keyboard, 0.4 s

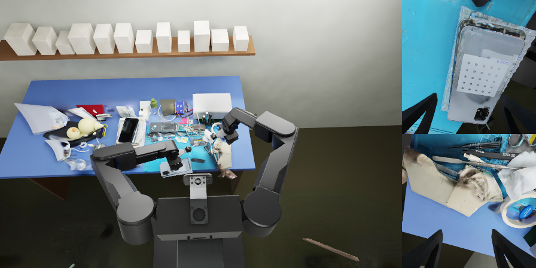R 159 1177 684, 0 100 0, -43 0 90, 61. L -137 1246 568, -1 100 -2, 42 -1 -91, 81. Camera 1287, 1 85 52, 100 -1 0

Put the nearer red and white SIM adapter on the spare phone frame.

L> a30 r9 w69 i1 q36 x15
